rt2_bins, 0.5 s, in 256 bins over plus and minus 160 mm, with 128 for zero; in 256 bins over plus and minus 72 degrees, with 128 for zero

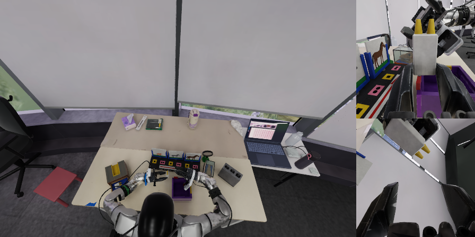R 284 -48 192, 17 98 12, -66 2 75, 52. L 265 14 135, 16 -98 14, -99 -16 -1, 25. Camera -56 -62 1019, 67 3 -74, 8 -100 3

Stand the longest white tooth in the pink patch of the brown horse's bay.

0 128 128 128 128 128 128 94 133 117 147 79 179 125 255
